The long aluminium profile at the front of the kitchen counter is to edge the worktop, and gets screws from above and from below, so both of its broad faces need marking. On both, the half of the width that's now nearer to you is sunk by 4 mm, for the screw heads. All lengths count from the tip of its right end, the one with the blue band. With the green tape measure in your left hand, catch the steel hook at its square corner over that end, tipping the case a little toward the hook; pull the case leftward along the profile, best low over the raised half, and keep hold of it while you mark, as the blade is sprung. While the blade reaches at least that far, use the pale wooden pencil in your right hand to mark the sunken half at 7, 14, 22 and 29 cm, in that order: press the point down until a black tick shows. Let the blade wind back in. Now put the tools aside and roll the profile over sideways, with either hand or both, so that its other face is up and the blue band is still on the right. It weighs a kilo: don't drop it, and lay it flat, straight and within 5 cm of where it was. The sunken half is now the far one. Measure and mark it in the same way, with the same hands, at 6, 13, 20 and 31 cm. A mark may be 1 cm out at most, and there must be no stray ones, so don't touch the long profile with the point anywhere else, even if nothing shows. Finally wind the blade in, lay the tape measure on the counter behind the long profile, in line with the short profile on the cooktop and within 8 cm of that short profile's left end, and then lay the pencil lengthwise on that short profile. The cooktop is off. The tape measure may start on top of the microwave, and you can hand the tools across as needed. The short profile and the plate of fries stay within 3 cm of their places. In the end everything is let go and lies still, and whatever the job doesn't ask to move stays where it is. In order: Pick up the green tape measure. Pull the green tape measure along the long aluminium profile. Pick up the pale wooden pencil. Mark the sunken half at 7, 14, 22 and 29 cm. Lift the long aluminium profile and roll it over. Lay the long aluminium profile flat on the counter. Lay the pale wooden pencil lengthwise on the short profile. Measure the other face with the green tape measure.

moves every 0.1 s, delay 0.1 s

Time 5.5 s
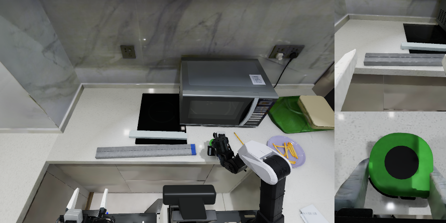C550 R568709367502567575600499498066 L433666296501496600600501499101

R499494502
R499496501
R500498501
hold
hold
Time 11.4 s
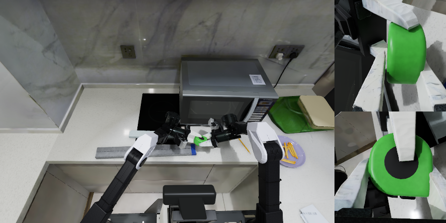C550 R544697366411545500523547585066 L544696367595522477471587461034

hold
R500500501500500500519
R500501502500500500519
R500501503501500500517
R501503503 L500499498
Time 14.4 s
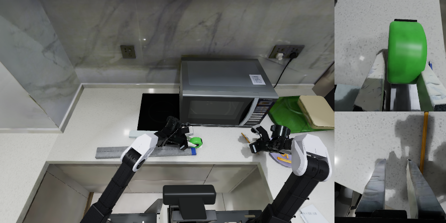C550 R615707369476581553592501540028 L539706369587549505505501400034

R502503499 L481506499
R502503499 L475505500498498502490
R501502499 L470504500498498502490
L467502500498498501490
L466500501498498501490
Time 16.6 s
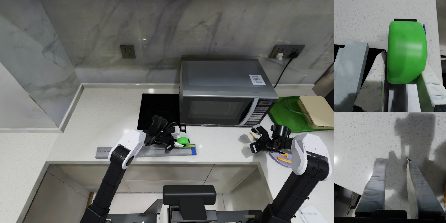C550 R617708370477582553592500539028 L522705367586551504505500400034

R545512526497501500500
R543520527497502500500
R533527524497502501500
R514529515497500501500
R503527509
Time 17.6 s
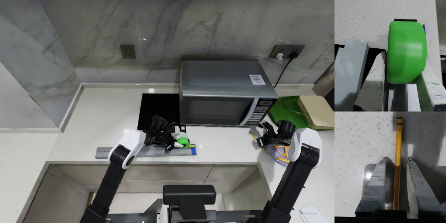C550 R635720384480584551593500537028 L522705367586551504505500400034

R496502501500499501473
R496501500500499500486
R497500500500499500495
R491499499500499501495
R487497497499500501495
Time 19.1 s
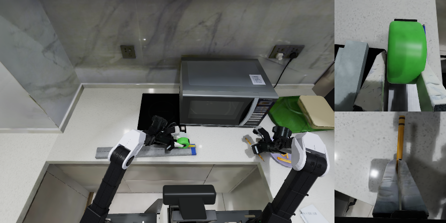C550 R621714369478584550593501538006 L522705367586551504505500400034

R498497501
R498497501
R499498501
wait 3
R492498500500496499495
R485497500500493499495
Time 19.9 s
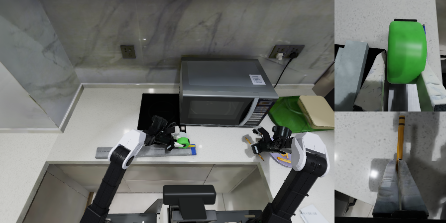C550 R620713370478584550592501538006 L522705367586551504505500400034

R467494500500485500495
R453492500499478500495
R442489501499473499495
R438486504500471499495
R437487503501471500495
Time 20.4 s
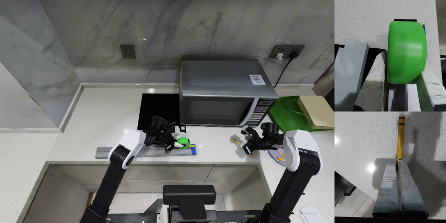C550 R602710368465585540576501565006 L522705367586551504505500400034

R439490503501472500495
R450501502500478500495
R460510504499483500495
R475525502498490500495
R485533503498496500495
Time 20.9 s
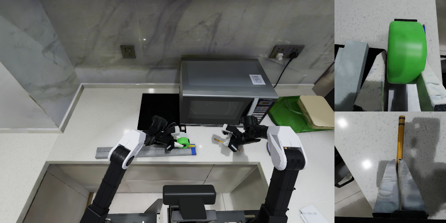C550 R578708369454585527548499588006 L522705367586551504505500400034

R493533501
R496530498
R498521498
R499514498
R500508498499500500519
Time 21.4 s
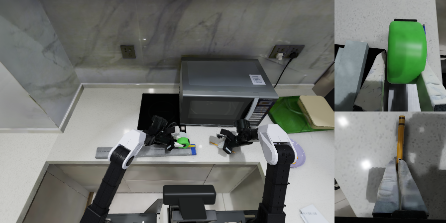C550 R575718371453585525545499589006 L522705367586551504505500400034

R500504498499500500519
R502501498497500496515
R503498498495500493500
R504490498492499486500
R507484498489499480500
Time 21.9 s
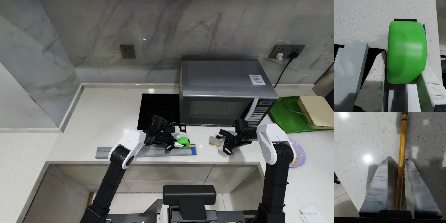C550 R576719369460589520546501589023 L522705367586551504505500400034

R506479498488499476500
R506479498487499475500
R505481498486499476500
R505485498486499476500
R503493499490499483500
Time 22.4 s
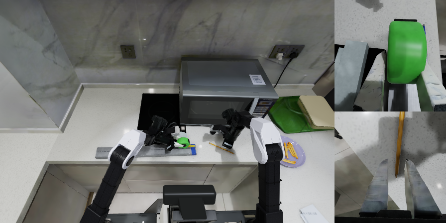C550 R582707366501600500546500589023 L522705367586551504505500400034

R500500499492499489500
R501503499495499495500
R500505501
R500504501
R501503501
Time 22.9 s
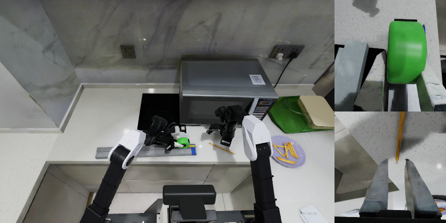C550 R582705366514599492546500589023 L522705367586551504505500400034

R501502500
R501502500
R501502500
hold
hold
hold
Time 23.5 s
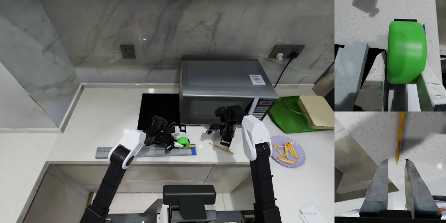C550 R582706366515599492546501589023 L522705367586551504505500400034

hold
R500506500 L493500500
R500512500 L486500500
R501523498 L469499500
R501531497 L455498501
R501529496 L444498501
R501524497 L440498501
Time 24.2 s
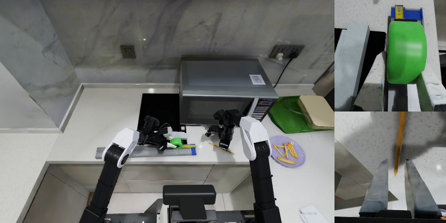C550 R582714367514599493546500589023 L510705366586551503503501400034

R502517498 L440498500
R502514498 L438502500498497501490
R502509498 L437505500497496501490
R502506498 L436507500496496502490
R502503499500501499477 L437508501496496503490
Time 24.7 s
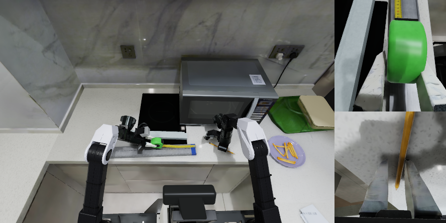C550 R582721366514599492545501589023 L483702365588547503502503400034

R502502499500501499477 L437507501496496503490
R501501499500501500488 L441505501498497502490
R501501499500501500495 L443504502498497502490
R501495499500501500495 L458505502498498502490
R501489499499500500495 L471504502498498502490
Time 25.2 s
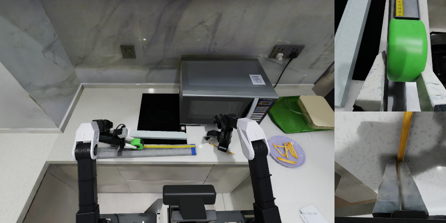C550 R582721366515599492545500589006 L457703363588548504504500400034

R497477501501500502495 L486504501
R493469505504501505495 L494503501
R481468509509501513495 L496503501
R470470512514501521495 L497503501
R465473513517501525495 L497503501
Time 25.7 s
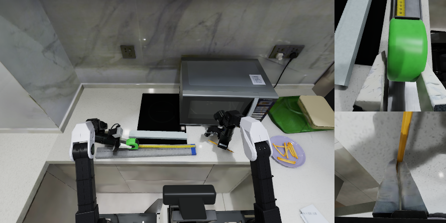C550 R577713367503600496546502589006 L452703363588548504505499400034

R465474511517502525495 L497503500
R465474511517502526495 L498502500
R464474511517501526495 L498502500
R464474510517501526495
R464475509517501526495
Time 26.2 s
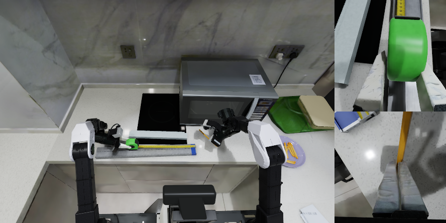C550 R558704373459588521547501588006 L452704363587549504505499400034

R464476508516501526495
R462477507516500525495
R463479506515500524495
R464482505514499523495
R473488503510499517495
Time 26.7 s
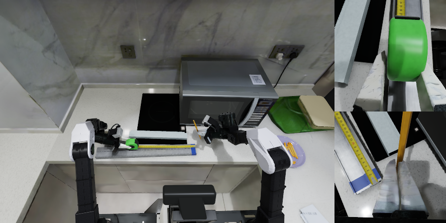C550 R541692379427553543550499587006 L451704363587549504505498400034

R482496500506499510495
R491503498501499505495
R495503498
R498502498
R498500498
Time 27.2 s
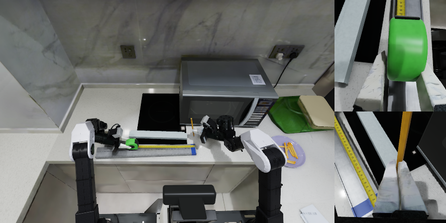C550 R535689380420539546549499587006 L451704363587549504505499400034

R498500498
R498500498
R498500499
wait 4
R496502492501495502495
R491505484502491505495
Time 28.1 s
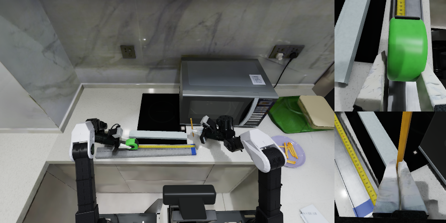C550 R534689379419538544548500588006 L451704363587549504505499400034

R485511470503484508495
R479517459504478511495
R481519460503478510495
R484521466501482508495
R490521482500491504495
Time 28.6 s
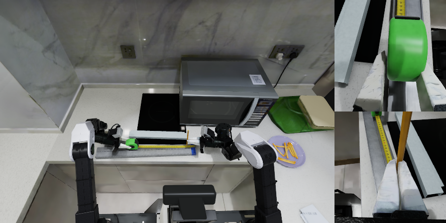C550 R526692364404521518518499598006 L451704363587549504505499400034

R494523493499497501495
R498523499
R500522500
R501515499
R501509499
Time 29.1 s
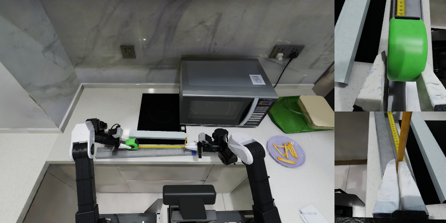C550 R524699361402517513512497599006 L451704363587549504505499400034

R501508499
R501508499
R502508499
R501508499
R501508499
R501507499
R501507499
R501507499
R501507499
R501507499
R501507499
R501507499
R501507499
R501507499
R501496499
R501485499
R500479499
R497473501
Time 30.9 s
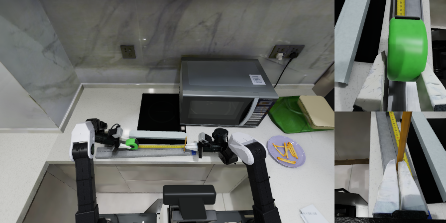C550 R524699360403519512513501599006 L451704363587549504505499400034

R481476502505500502495
R465481501506499502495
R455487498506498502495
R454490498505498502495
R469498499504498502495
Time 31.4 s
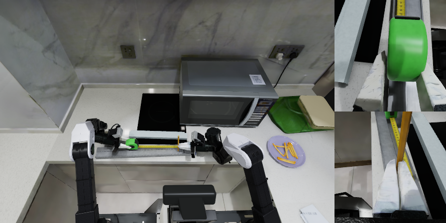C550 R513697359403521513514503599006 L451704363587549504505499400034

R483502500504498502495
R494507502504499502495
R498507503504500502495
R499505502
R500504501
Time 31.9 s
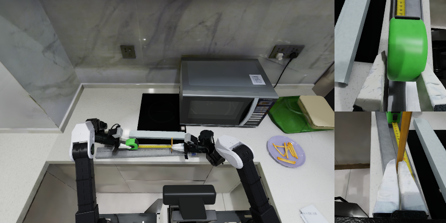C550 R506699359402517512512498599006 L451704363587549504505499400034

R500494500
R500485500
R499479500
R496472501
R477475501504500502495
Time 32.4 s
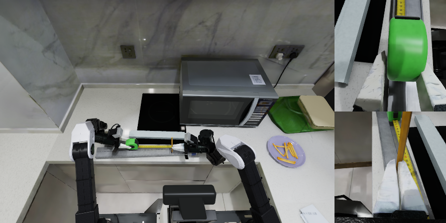C550 R507699359403521512513502599006 L451704363587549504505499400034

R459480501505499503495
R448485497505497503495
R447491496504498502495
R465499497503498502495
R481502498503498503495
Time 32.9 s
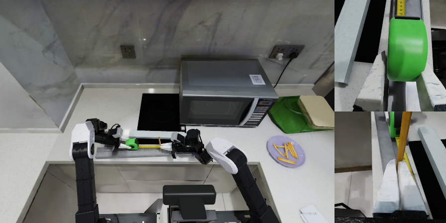C550 R489697358403521513513501599006 L451704363587549504505499400034

R494506502502500503495
R498507503503500502495
R500505502
R500503501
R501494501
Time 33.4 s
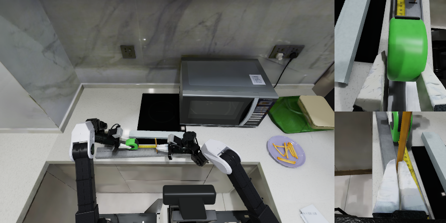C550 R486699358402517512512499599006 L451704363587549504505499400034

R501485501
R499479501
R497472501
R480475502503500503495
R465480501504500504495
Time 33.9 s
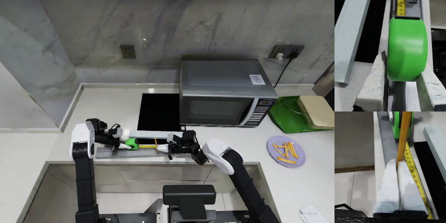C550 R486698358403522512514503599006 L451704363587549504505499400034

R454484497505498504495
R454492496503498502495
R469498498502499502495
R484502499503499503495
R494505501503499503495
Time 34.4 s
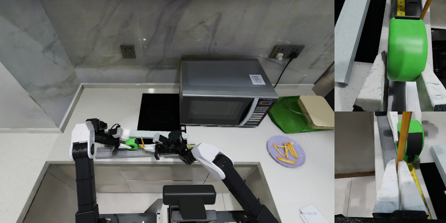C550 R470698357403521512513501599006 L451704363587549504505499400034

R498507502502500502495
R499504502
R500503501
R501494501
R501485501
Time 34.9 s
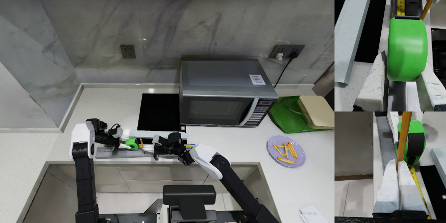C550 R469699357402517513513498599006 L451704363587549504505499400034

R502477501
R502470501
R515469504502502502495
R528471506503505501495
R546469511503509499495
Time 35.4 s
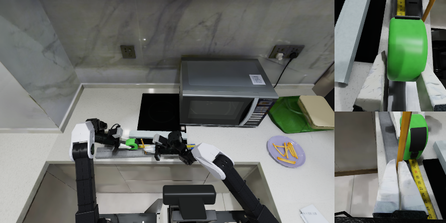C550 R472698356404524513514503599006 L451704363587549504505499400034

R558467514503512498495
R564464514503512498495
R564462514503512498495
R564462515504513498495
R564463514504513498495
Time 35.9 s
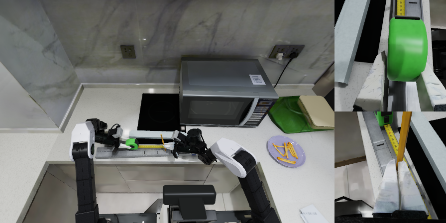C550 R499696360411535528532505595006 L451704363587549504505499400034

R561465513504512498495
R558467513505511498495
R542470511505508499495
R529473508505506500495
R513477505505503501495
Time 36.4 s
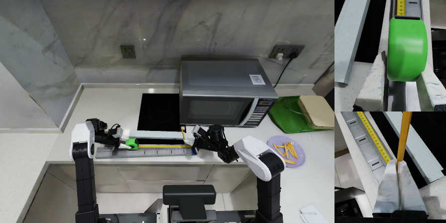C550 R524691365420542542547504588006 L451704363587549504505499400034

R504480504505501502495
R501482504505500502495
R501483504505500502495
R501483504505500502495
R501483504506500502495
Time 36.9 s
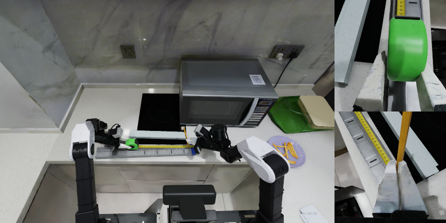C550 R526689365420543543549503587006 L451704363587549504505499400034

R500487503504500502495
R500492502
R500497501
hold
hold
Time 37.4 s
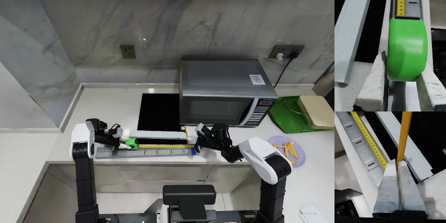C550 R526686366420540545549501587006 L451704363587549504505498400034

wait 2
R509500501 L508500500
R517501502 L516500500
R538502504 L537501499
R553505505499501498495 L553501500
R559509506495502492495 L565501498502503501490
R554511504492502487495 L567501497502503500490
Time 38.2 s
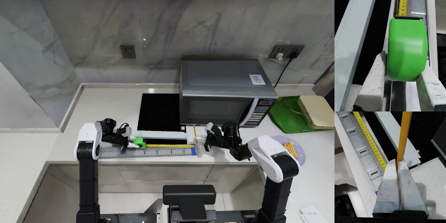C550 R540688367420542543547500588006 L465705366587550505508497400034

R542511502490501481495 L566500496502503500490
R534513501487500476495 L566500496501503499490
R529515500485499473495 L567500497501503499490
R527516500485499473495 L567500497502503499490
R527521498484499473495 L567501497501503499490
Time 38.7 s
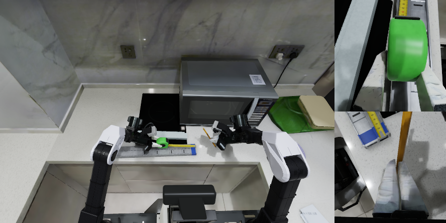C550 R560694367444577532547498588006 L496706367586551505507498400034

R526524497483498473495 L567502497
R524525497483498473495 L566500498501503499490
R523527497483498473495 L565500498
R523528496482498473495 L556499498
R523529496481497473495 L547498497
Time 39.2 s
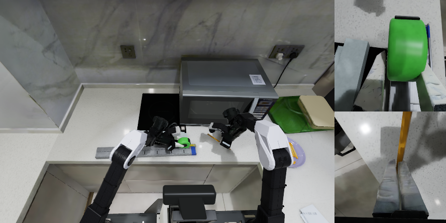C550 R575702366488599510546497589006 L525707368586551505506498400034

R517534497485498479495 L534493498
R510539497489498486495 L526487497
R504538496492499493495 L502480500501499499490
R500534496495499497495 L483475503501497499490
R499524497 L456478509501493499490
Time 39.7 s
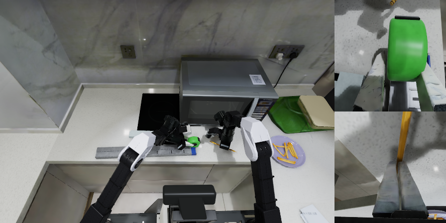C550 R582715366514599494543499590006 L534705369585552506508498400034

R499515496 L438485514501490498490
R499507497499500499519 L429493514500489499490
R499504498499500499519 L429495513500489499490
R499500497499499499515 L432493512500489499490
R498497498 L433491512501489498490
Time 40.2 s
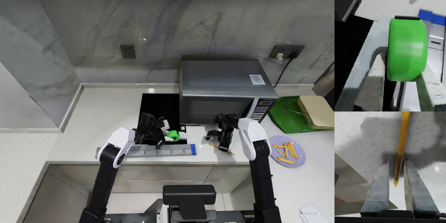C550 R582719366514599493543500590022 L504701375583552521526499403034

R498490499 L432491513501489498490
R498484499 L432492513500489499490
R497477501501501501500 L433494513500489499490
R497473501502502503500 L434495513500489499490
R495473501503505507513 L435498512500490499490
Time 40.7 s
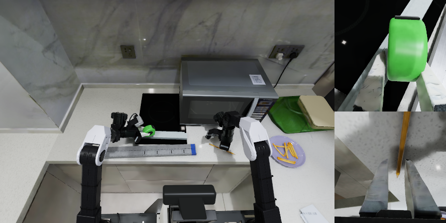C550 R582714365514599491543502590022 L470699382577552538544499410034

R493475501504507511513 L436500513501490498490
R494477502505510513520 L438503514501490498490
R495478502505512515514 L439506513501491499490
R494478502505512516521 L446510512501492499490
R495479501505512516514 L452512511501492498490
